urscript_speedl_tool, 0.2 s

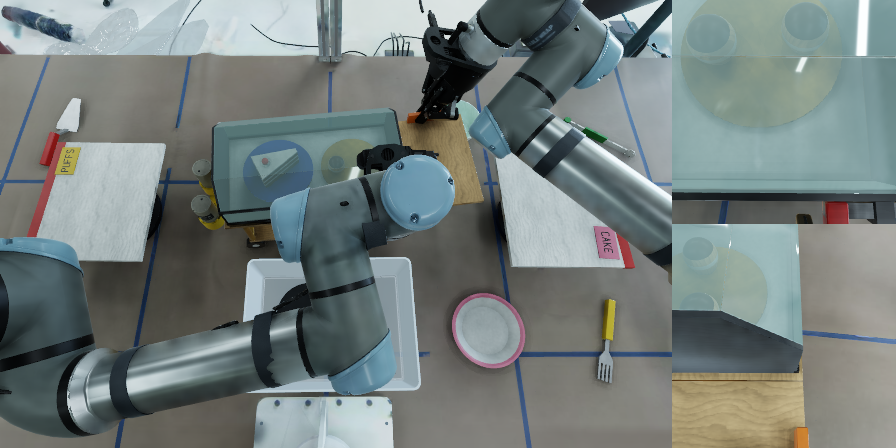R 175 624 471, -33 94 -4, -11 0 99, 9. L 77 641 236, -3 97 23, 99 1 11, 0. Camera 811, 0 94 35, 100 0 0

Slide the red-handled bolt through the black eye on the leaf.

speedl(in_tool([0.000, 0.000, 0.000, 0.00, 0.00, 0.00]), a=5) # right
rq_move(255) # right
speedl(in_tool([0.001, 0.003, -0.001, 0.00, 0.00, 0.00]), a=5) # left
rq_move(255) # left
